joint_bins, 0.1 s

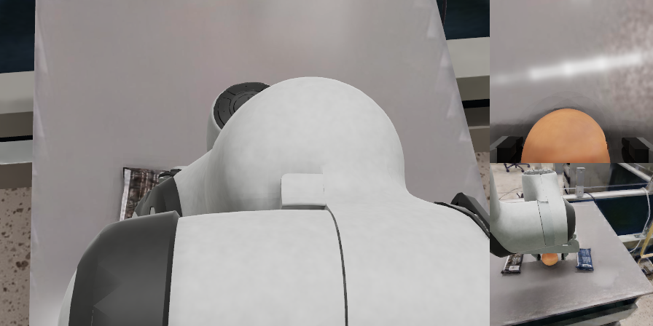R joints -2 27 6 -139 -11 165 58, 473 54 32, -1 0 -100, 2 -100 0, 77. Camera 156 31 908, 41 4 -91, 9 -100 0

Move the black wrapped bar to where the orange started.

128 128 128 128 128 128 128 255
